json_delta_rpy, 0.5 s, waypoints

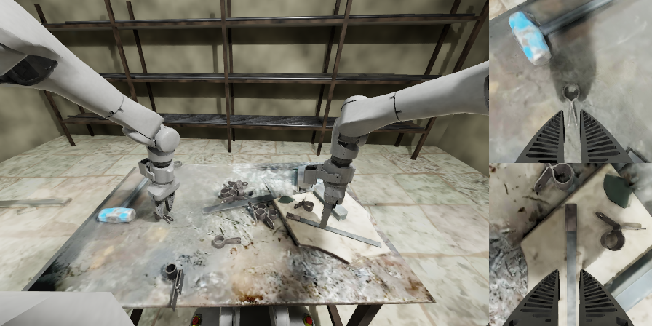R 265 -253 53, -1 1 -100, 90 -43 -1, 36. L 316 334 53, 12 21 -97, 86 -52 0, 28. Base. Camera -237 26 589, 86 0 -51, 0 -100 -1

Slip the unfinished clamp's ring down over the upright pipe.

{"right": {"position": {"x": -30.6, "y": 1.1, "z": 83.6}, "rotation": {"roll": -0.5, "pitch": -0.5, "yaw": 0.3}, "grip": 0.50}, "left": {"position": {"x": 3.2, "y": 12.1, "z": -30.1}, "rotation": {"roll": 0.0, "pitch": 0.4, "yaw": 0.0}, "grip": 0.25}, "base": {"forward": -0.1, "left": 0.1, "turn_left": 0.0}}
